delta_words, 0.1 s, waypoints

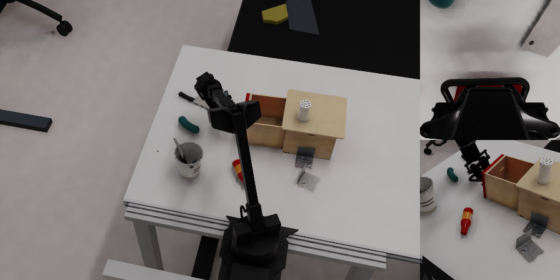R 49 1074 919, 43 90 -8, 20 -1 98, 31. Camera 1118, -1 79 62, 100 1 0

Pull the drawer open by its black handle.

R left 5 down 2 near 2 tipnear 1 tipleft 1 close 1
